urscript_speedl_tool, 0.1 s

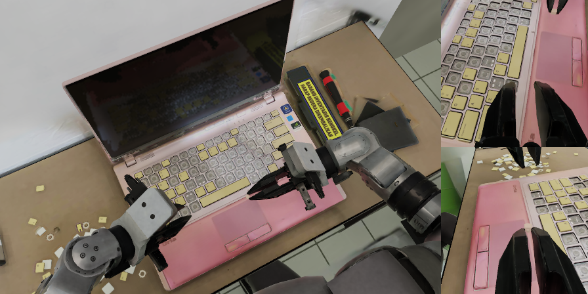R 55 595 164, -89 30 -34, -34 4 94, 5. L -59 583 130, 64 60 48, 59 1 -81, 14. Camera 671, 0 92 38, 100 0 0

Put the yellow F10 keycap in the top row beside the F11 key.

speedl(in_tool([-0.030, 0.017, -0.147, -1.01, -0.03, 0.36]), a=5) # right
rq_move(252) # right
speedl(in_tool([-0.071, -0.116, -0.079, 0.29, -0.34, -0.22]), a=5) # left
rq_move(211) # left
